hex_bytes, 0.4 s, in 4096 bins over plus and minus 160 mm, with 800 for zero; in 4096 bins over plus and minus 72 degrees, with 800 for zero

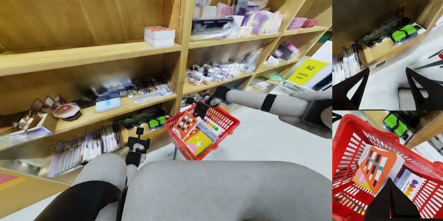R 190 504 441, -32 94 14, 42 1 91, 0. L -185 633 335, -12 64 76, 98 20 -1, 89. Base. Camera 138, 0 72 70, 100 0 0

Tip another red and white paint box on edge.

9FC5D06D57DA785671FFF80080080080080080001A800800800
